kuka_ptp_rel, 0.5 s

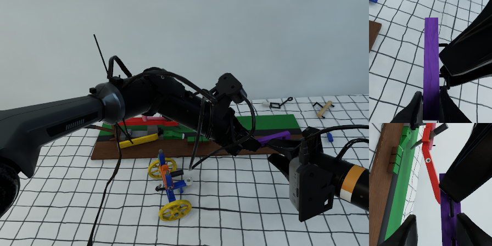R joints 16 64 -20 -49 -31 -50, 277 -129 186, 74 60 -30, 25 17 95, 30. L joints -34 105 -82 -59 52 70, 293 -87 197, -3 -81 -59, -96 -14 25, 12. Camera -9 26 550, 72 3 -70, 0 -100 -5

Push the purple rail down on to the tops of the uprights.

R: PTP_REL {A1 0.12, A2 0.27, A3 0.29, A4 0.46, A5 -0.13, A6 -0.22}
R: GRIP(30.7)
L: PTP_REL {A1 0.36, A2 0.22, A3 -0.35, A4 0.03, A5 0.48, A6 0.17}
L: GRIP(0.0)
